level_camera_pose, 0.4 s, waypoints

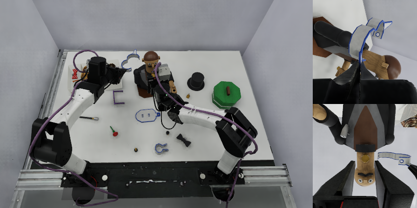R 13 768 576, -20 14 97, -98 0 -21, 37. L -137 745 612, 25 48 84, 15 -88 45, 3. Camera 962, 2 87 50, 100 -3 0
R503692394480514597402500479037 L466686403525548584515412545003

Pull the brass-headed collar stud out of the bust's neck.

R503692397479514597402500479037 L466686403525548584515412545000
